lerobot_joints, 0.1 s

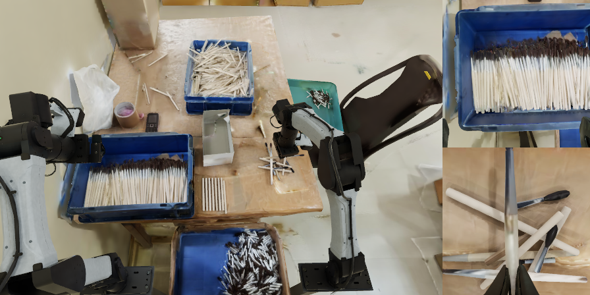R joints 14 133 107 -66 0 93, 426 -225 62, -4 -1 -100, -98 -19 4, 8. L joints 13 76 98 -84 6 11, 270 376 355, 48 0 -88, 2 -100 1, 98. Camera -112 26 950, 55 -2 -84, -2 -100 1
{"right_j1.pos": 13.9, "right_j2.pos": 133.0, "right_j3.pos": 107.5, "right_j4.pos": -66.5, "right_j5.pos": 0.0, "right_j6.pos": 93.0, "right_grip.pos": 8, "left_j1.pos": 13.2, "left_j2.pos": 76.2, "left_j3.pos": 98.5, "left_j4.pos": -84.4, "left_j5.pos": 6.2, "left_j6.pos": 10.6, "left_grip.pos": 100}

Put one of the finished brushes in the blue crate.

{"right_j1.pos": 15.6, "right_j2.pos": 128.9, "right_j3.pos": 107.6, "right_j4.pos": -69.4, "right_j5.pos": -0.2, "right_j6.pos": 95.3, "right_grip.pos": 3, "left_j1.pos": 13.2, "left_j2.pos": 76.2, "left_j3.pos": 98.5, "left_j4.pos": -84.4, "left_j5.pos": 6.2, "left_j6.pos": 10.6, "left_grip.pos": 100}
